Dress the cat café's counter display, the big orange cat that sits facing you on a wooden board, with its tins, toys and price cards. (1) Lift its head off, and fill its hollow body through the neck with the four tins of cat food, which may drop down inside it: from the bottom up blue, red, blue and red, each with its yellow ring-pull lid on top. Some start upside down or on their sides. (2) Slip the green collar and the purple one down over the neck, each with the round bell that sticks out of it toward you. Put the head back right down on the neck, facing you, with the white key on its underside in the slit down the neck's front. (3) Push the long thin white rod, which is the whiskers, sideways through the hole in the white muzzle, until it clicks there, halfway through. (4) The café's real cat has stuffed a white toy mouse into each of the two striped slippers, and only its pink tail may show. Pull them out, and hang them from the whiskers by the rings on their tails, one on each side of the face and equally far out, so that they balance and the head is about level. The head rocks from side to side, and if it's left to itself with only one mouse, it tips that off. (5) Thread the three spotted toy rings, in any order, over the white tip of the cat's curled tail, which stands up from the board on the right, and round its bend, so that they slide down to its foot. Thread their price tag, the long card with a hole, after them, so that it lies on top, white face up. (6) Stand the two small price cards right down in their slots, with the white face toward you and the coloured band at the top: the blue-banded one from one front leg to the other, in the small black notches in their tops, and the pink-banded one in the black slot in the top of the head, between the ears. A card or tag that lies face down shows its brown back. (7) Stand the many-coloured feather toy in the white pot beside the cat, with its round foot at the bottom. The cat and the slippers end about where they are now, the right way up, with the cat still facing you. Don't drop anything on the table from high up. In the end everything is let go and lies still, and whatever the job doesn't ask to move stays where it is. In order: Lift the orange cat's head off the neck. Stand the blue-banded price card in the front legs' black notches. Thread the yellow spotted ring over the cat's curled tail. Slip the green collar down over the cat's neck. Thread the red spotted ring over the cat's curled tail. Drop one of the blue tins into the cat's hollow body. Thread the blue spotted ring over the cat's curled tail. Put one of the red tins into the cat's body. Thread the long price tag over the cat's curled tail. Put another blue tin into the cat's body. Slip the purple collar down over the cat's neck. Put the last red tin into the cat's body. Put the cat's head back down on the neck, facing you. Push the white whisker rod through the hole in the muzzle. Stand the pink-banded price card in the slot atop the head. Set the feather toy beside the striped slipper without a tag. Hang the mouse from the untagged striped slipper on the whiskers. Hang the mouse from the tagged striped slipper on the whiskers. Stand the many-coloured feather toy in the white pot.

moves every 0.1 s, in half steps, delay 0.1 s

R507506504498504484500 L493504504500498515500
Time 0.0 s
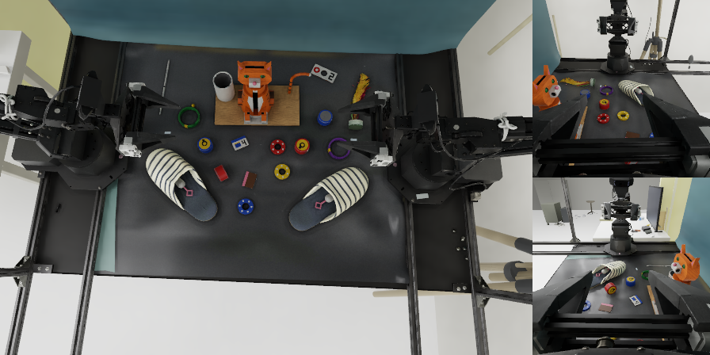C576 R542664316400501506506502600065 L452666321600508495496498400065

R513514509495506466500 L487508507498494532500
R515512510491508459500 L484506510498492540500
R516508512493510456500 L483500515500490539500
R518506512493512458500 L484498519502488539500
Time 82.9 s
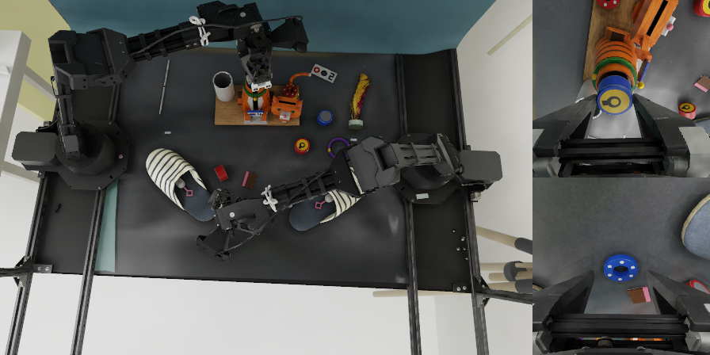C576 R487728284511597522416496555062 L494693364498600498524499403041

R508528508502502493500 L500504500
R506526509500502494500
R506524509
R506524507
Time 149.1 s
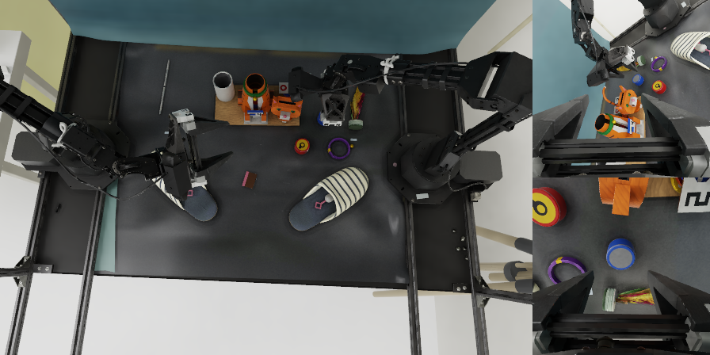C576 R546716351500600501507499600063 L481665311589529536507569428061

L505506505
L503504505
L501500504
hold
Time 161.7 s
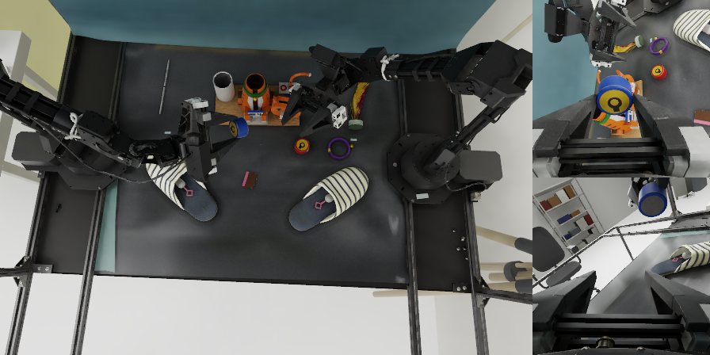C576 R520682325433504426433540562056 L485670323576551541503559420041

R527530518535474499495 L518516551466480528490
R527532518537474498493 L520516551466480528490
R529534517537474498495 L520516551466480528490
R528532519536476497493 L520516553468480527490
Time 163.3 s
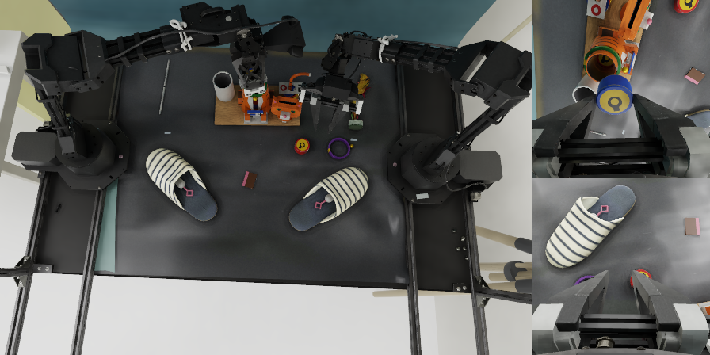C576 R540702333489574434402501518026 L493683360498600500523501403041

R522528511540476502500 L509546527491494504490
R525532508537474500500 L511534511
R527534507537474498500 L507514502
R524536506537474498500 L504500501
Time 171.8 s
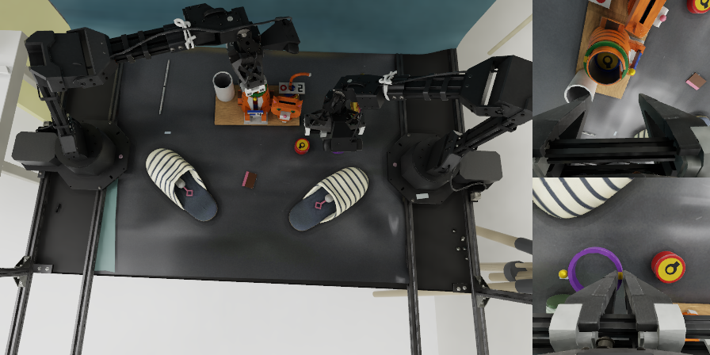C576 R544717332498597475400500507004 L489690357503600500533499406055

R464454528498538501496 L455508433505484488505
R465462526499530502496 L453514434507482488505
R467466525499528502496 L451520432507482488500
R475476521499522502496 L465516447506488492500
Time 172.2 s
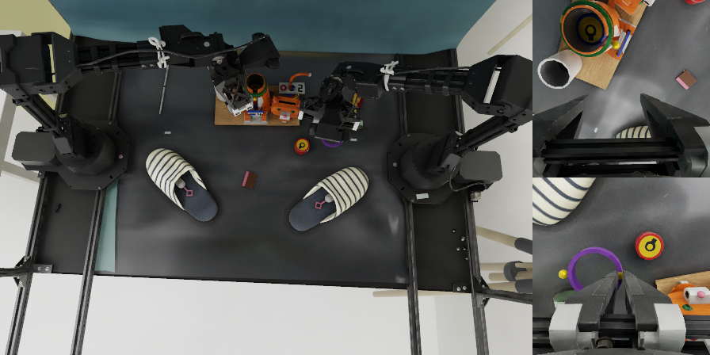C576 R540711335494597475404501528004 L480693346509600504545500411059

R473476524499522502496 L466518449506488492500
R469474525499524502496 L458522445506482490500
R465468530501528502496 L453526438508482490500
R471476524501522502496 L468520449506490492500
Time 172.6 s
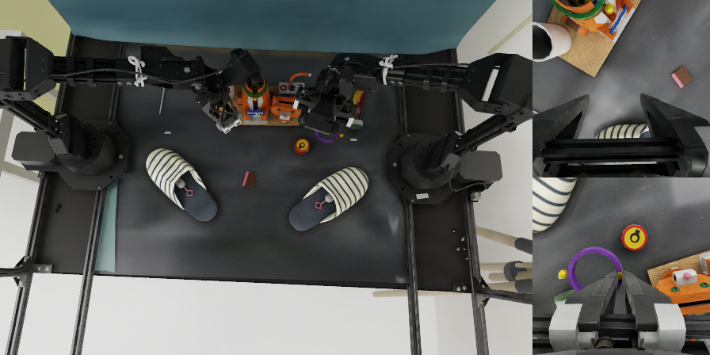C576 R536707338490596476409501541004 L473697337513599508556500417059

R472476526501522502496 L467522447506490492500
R468474529501524504496 L461526446506484490500
R466470534501528504496 L454528436508484490500
R472474526501522504496 L465522447506492492500
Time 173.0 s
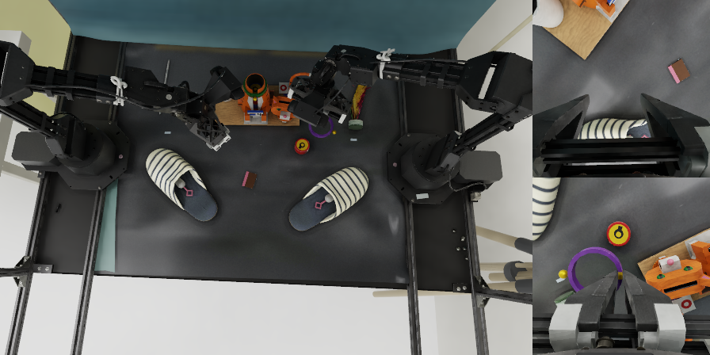C576 R531703342487596478416501555004 L466701327518597513566498424059

R464470534501528504496 L482512470
R453464541501536502496 L492508492
R445456550501544502496 L497504497
R444454552501544504496 L497504497
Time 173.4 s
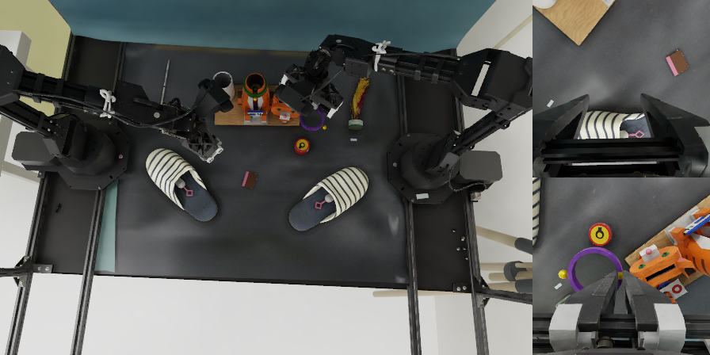C576 R525698346483597480428502570004 L464702325519597514566498425059

R442454553502544506496 L497504497
R442456553502546506496 L499504496
R442458555501546504496 L497504497
R442456555503544503496 L499504496
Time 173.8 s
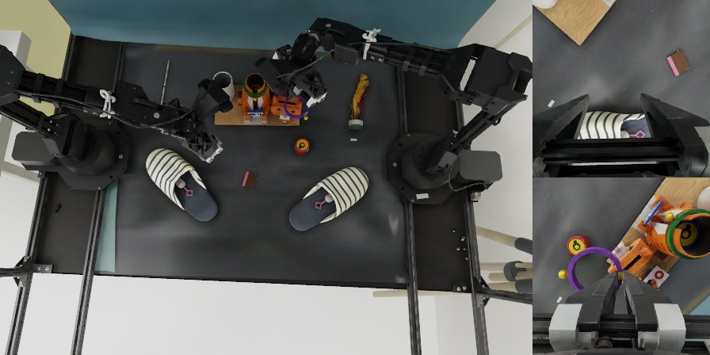C576 R515692353478597486451502587004 L464702325519597515566498425059

R442458555503544503496
R440456555503544505496
R440460555503544505496
R442460555503544505496
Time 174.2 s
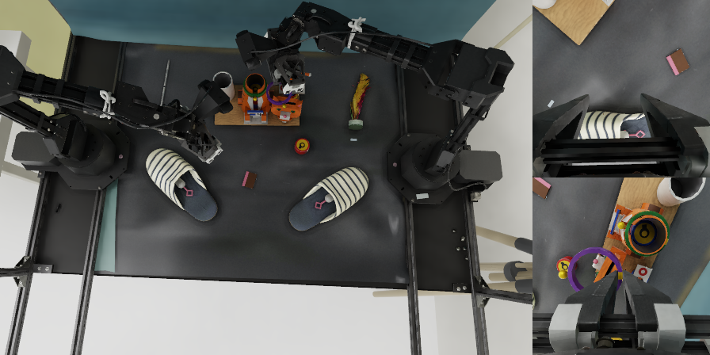C576 R506688360476597493478502597004 L464702325519597515566498424059

R461468539503528505496
R464476534503524505496
R464478534503524505496
R464478534503526505496
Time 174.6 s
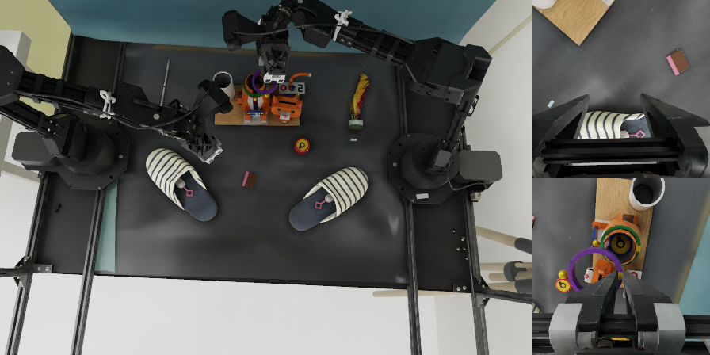C576 R499686366475597498498501600004 L464702325519597515566499424059

R474478526504518507496
R485488521504508507496
R491496515504502507496
R491498515503500505496
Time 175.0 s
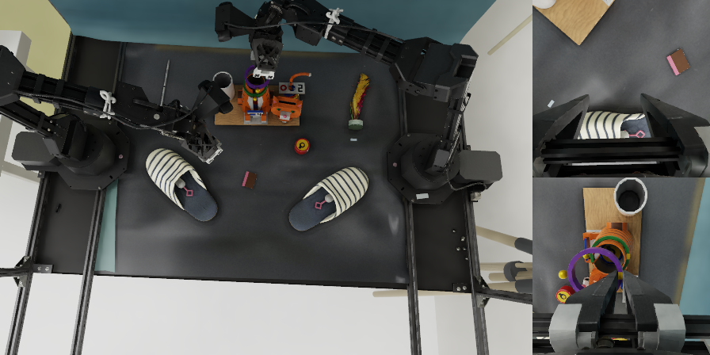C576 R496686368474597500503501600004 L464702325519597515566499424059

R495502514
R497504513
R499506511
R500506515
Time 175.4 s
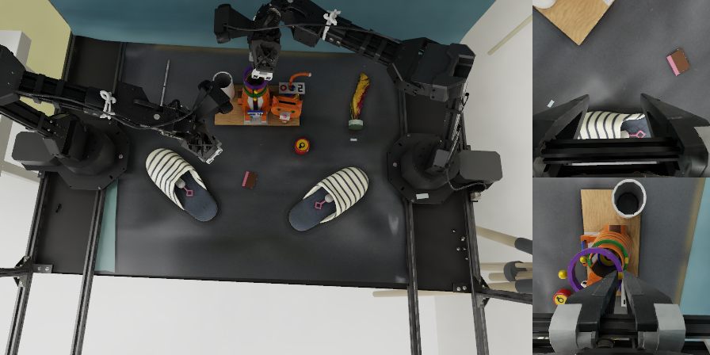C576 R496689369475597500503501600004 L464702325519597515566499424059

R499500513
R501494512
R501490512
R501486512
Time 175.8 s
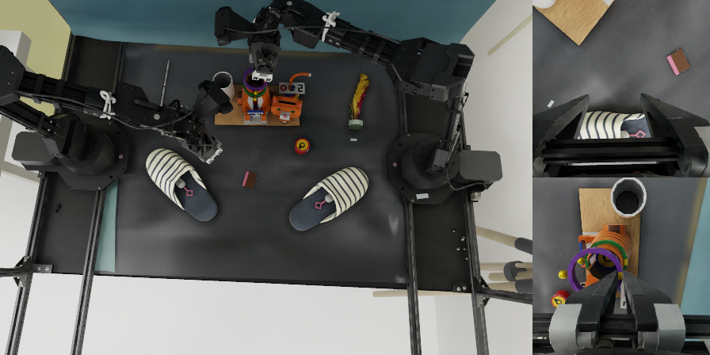C576 R496690369475597500503501600004 L464702325519597515565499424059

R499488511
R499486511502502506496
R498488509
R499490504
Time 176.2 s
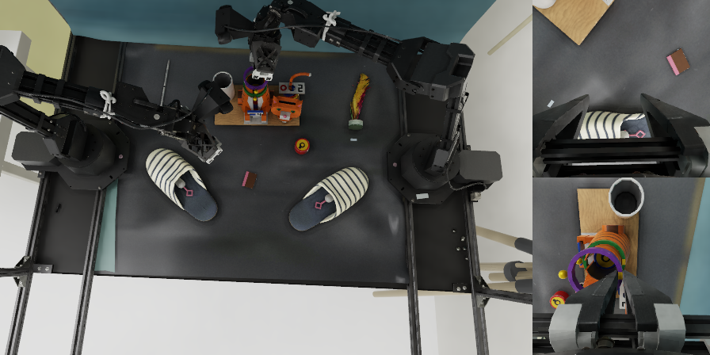C576 R496690370474596501504500600004 L464702325519597515565499424059

R500490500
R498490501
R500490500
R500490500
R500490500
R500496500
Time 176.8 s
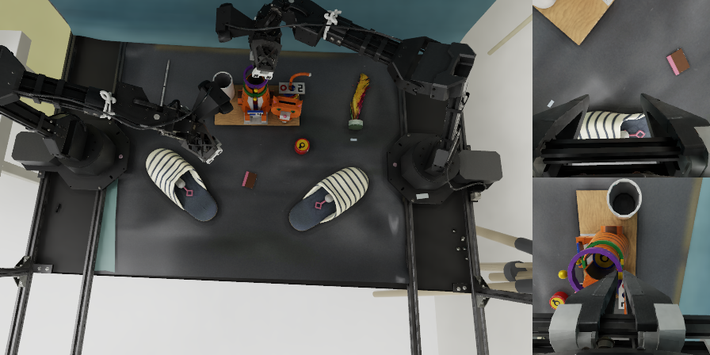C576 R496689370473596501504500600004 L464702324519597515565499424059

hold
hold
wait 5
R498510501
R498516501501500498496
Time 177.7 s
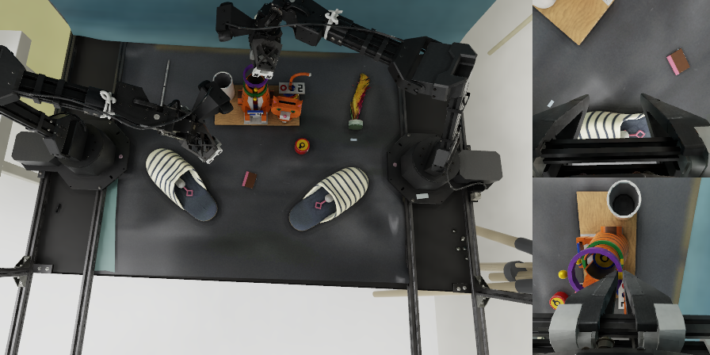C576 R496689370472596501504500600004 L464702324519597515565499424059

R498522501
R499526498
R499528498500500494496
R498530499500500494496
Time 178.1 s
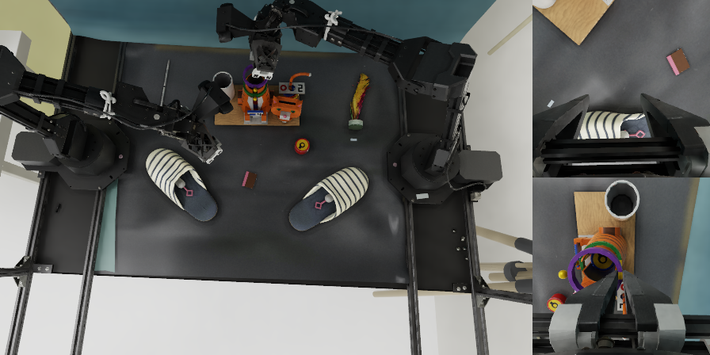C576 R496690371472596503504498600004 L464702324519597515565499424059

R497534497500500494496
R497530497498500494496
R498528494497500495496
R498524494497500495496
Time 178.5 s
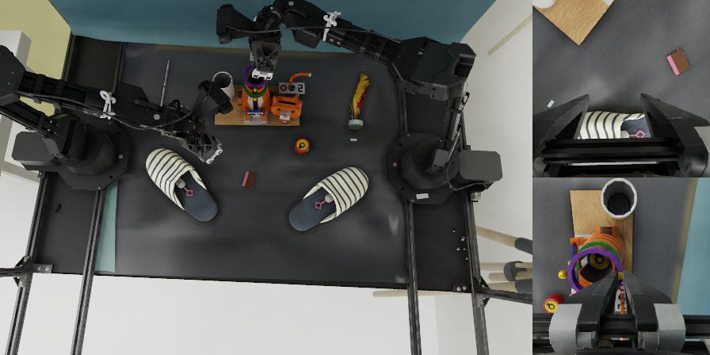C576 R496692371473596503504498600004 L464702324519597515565499424059

R498524494497500495496
R498522494
R498522494
R498514494
R499508496
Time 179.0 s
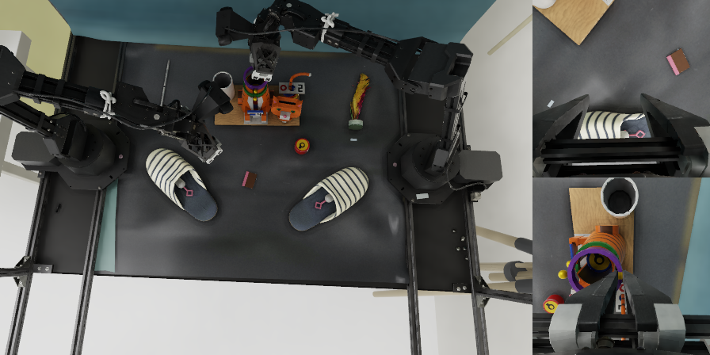C576 R496694371475597502505499600004 L464702324519597515565499424059

R497504497
R497502497
R497500497
hold
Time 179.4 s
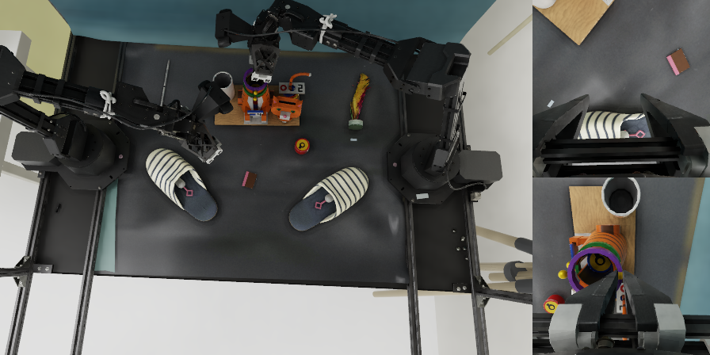C576 R496695371475597502504499600004 L464702324519597515565499424059

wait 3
R500502500
R500506500
R500512500
R500516500
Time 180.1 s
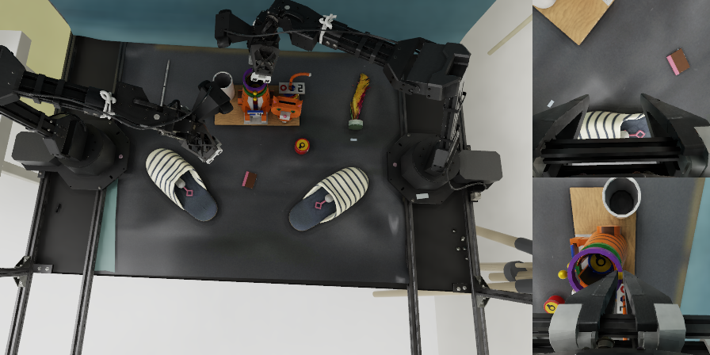C576 R495695371474597502505499600004 L464702324519597515565499424059

R502514499
R504512499
R503508497
R504508499
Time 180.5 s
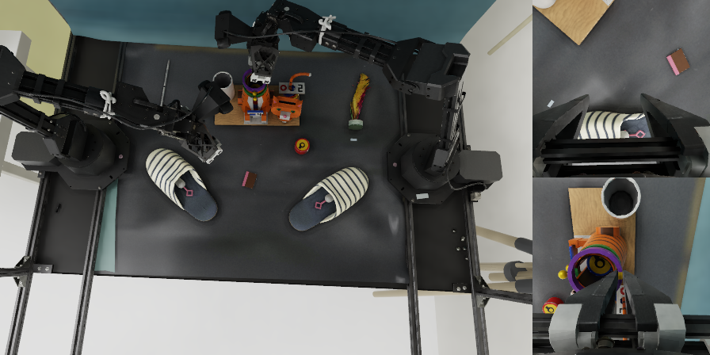C576 R495696371474597502505499600004 L464702324519597515565499424059

R504506499
R504506499
R504506499
R504504499
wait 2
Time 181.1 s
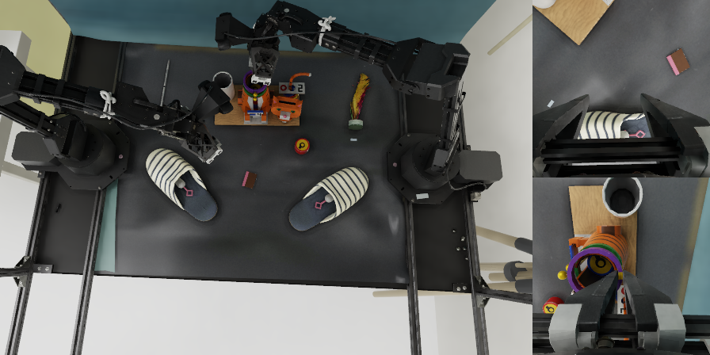C576 R495697371475597502505499600004 L464702324519597515565499424059

hold
R500498500502500499516
R500500500502500499516
R501500502500500500512
R497498490
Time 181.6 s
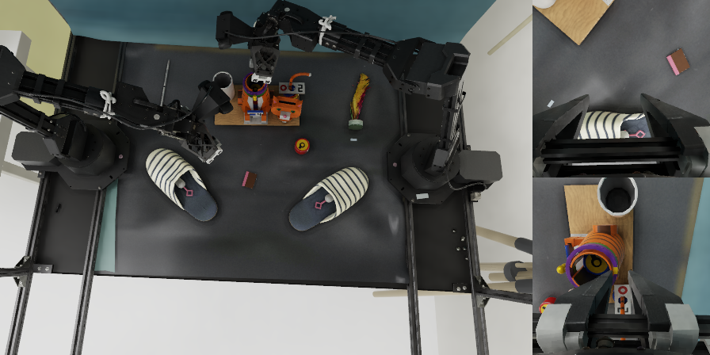C576 R496697372475597503505498600018 L464702324519597515565499424059

R497500490
R498500492
R498500492
R501470487501498502500
R507440486501500504500
R506422484503500505500
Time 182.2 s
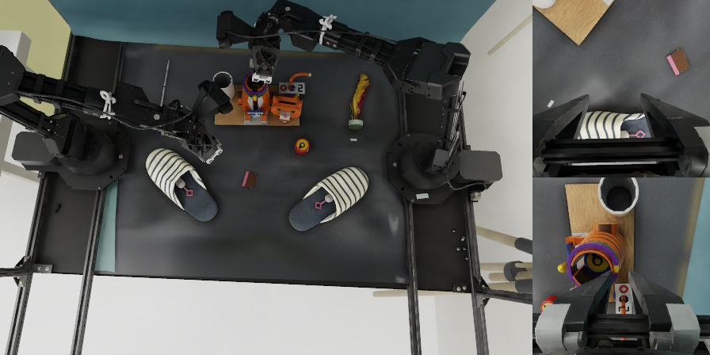C576 R497694369477597501504500600019 L464702324519597515565499424059

R525428479506502507500
R547446473506502507500
R563462465503504503500
R549476475
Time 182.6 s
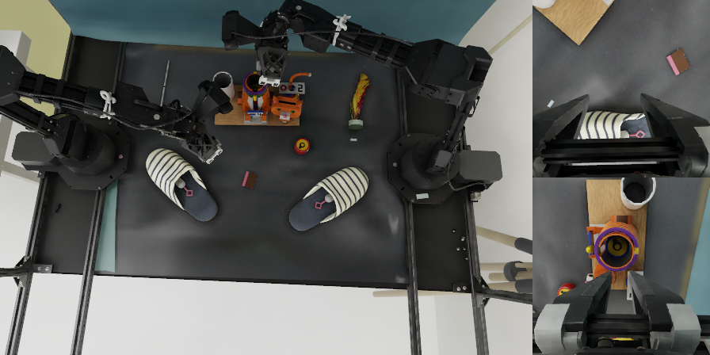C576 R504686362475597501504500600019 L464702324519597515565499424059

R549482475
R558486468
R564486462
R548486477
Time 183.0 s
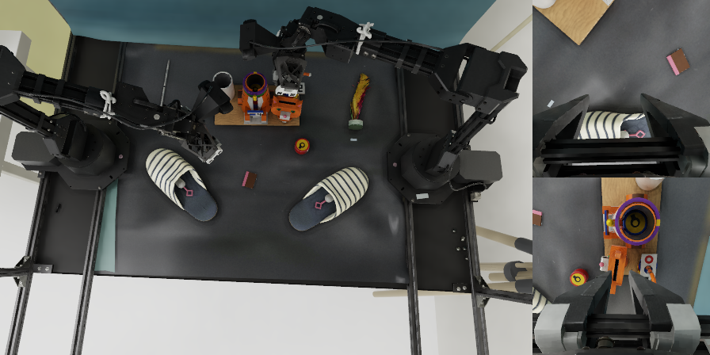C576 R512685355475597501504500600019 L464702324519597515565499424059

R547490475 L518496497
R554494469502504499500 L534494497
R562494461 L550488493
R545496476 L540490494
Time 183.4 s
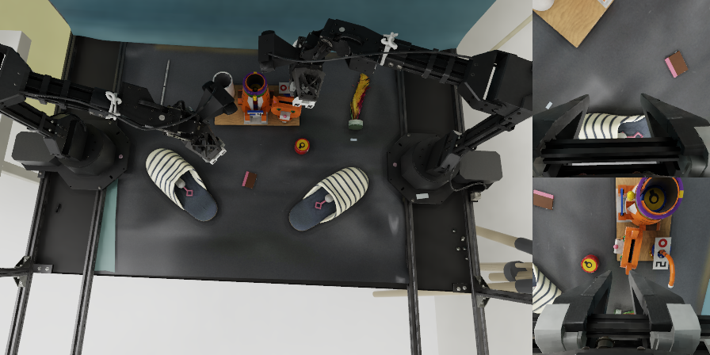C576 R521684347475597501505500600019 L468702324518597515566499425059

R545494476 L549494491
R552496472 L564498491
R562494461 L576500490
R547498473 L558498491
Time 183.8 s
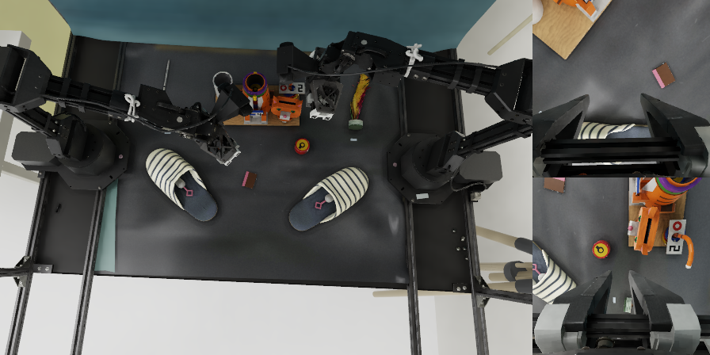C576 R530682339474597501505500600019 L477703323518597515566500425059

R545498474 L560498490
R554500469 L568502490
R562498461501504498500 L578504490
R545502474 L558502491
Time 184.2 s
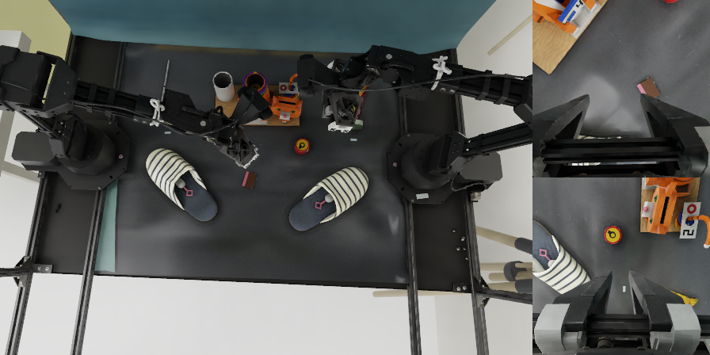C576 R541681331474596501505500600019 L489705322518597515566500425059

R545502474 L558502493
R551504468 L568502492
R562502459 L578504492
R545504474 L558500493
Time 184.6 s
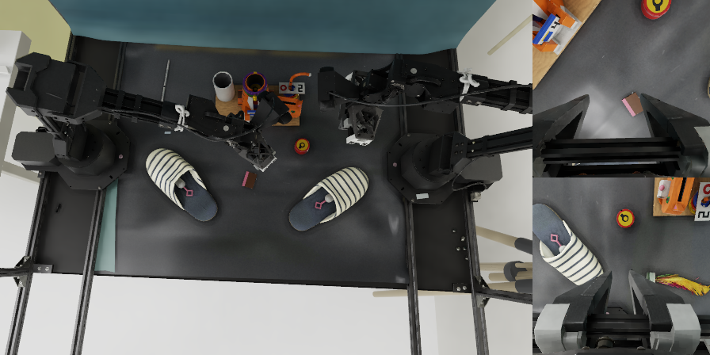C576 R550680323473596501505501600019 L499709321517597515566500425059

R545506474 L559498495
R551506468503506497500 L567500495
R557504458 L575504495
R540506473 L557498497
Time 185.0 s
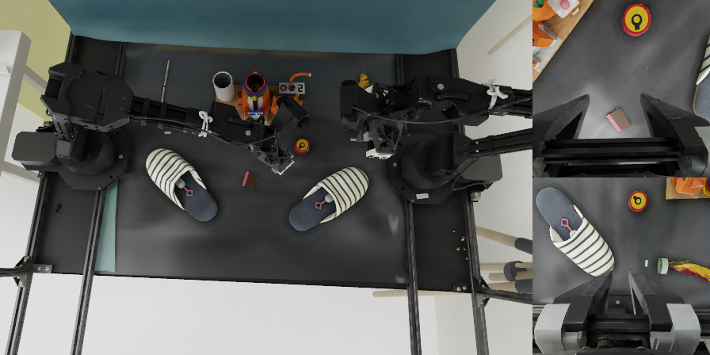C576 R558679316473596501507501600019 L508712320517597515566500424059

R517508493 L554500502
R502508508503504495500 L558502507
R497508511503504495500 L557502512
R495508512503504495500 L552496515
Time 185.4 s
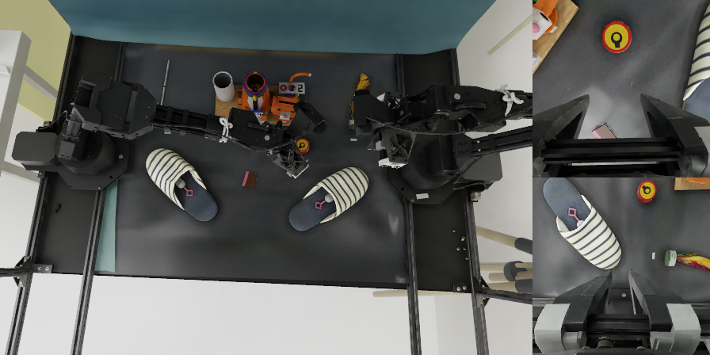C576 R561679314473596501506500600019 L517716319517597515565501424059

R495508512 L542490518498496494500
R495508512 L528492519
R494506510 L520490522
R496504507 L514490523
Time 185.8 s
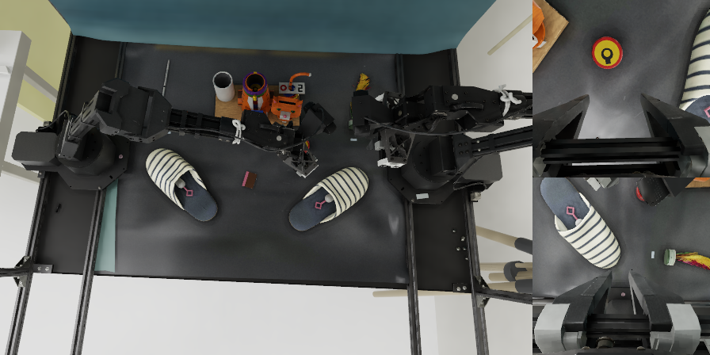C576 R561680314475597502506500600019 L521718321516597515565501424059

R496502507 L514486523498498494500
R497500503 L514486523498498494500
L514486521
L516484521500500494500
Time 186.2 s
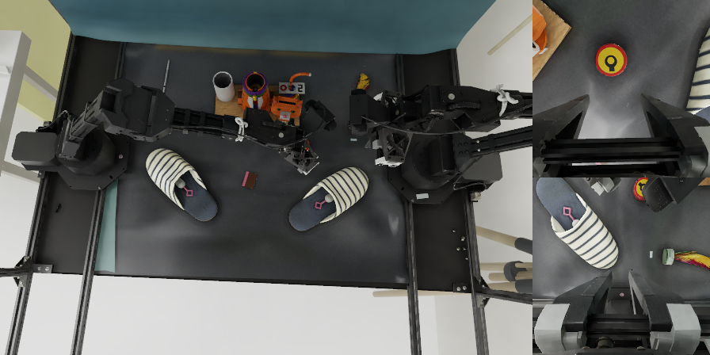C576 R560680315475597503507499600019 L522721323516598515566501425059

L514480515500500494500
L511478511500498494500
L511476510500500494500
L511474510498498494500
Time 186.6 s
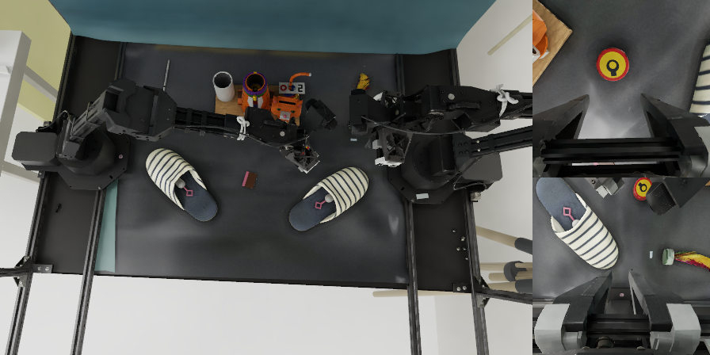C576 R560680315475597503507499600019 L522721324516598515565501424059

L509474510500498494500
L509476510500498494500
L506476509500500494500
L508478506498500494500
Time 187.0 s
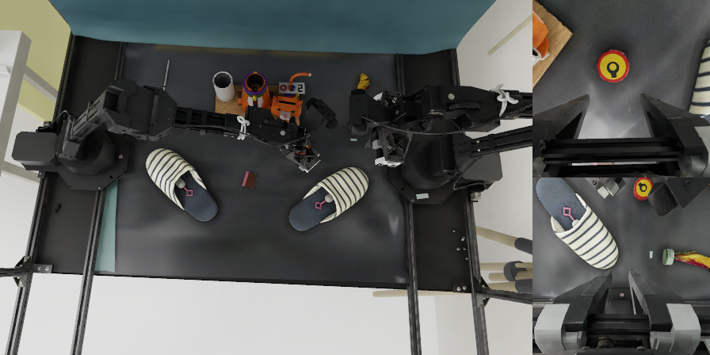C576 R560680315475597503507499600019 L523721325517597515566500425059

L505478503
L504484501
L503490497
L501496498
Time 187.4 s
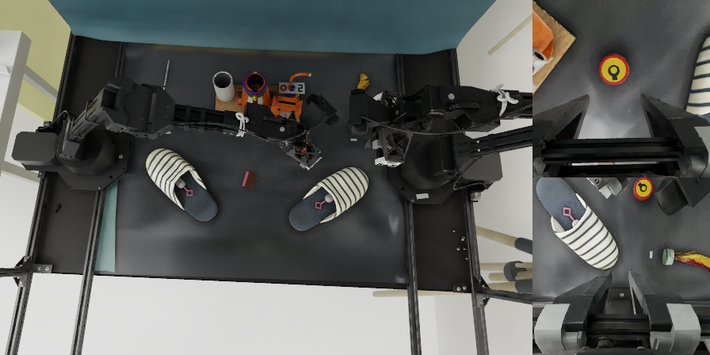C576 R560680315475597503507499600019 L523718325518597515566499425059

hold
hold
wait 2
L507518513
L516526523
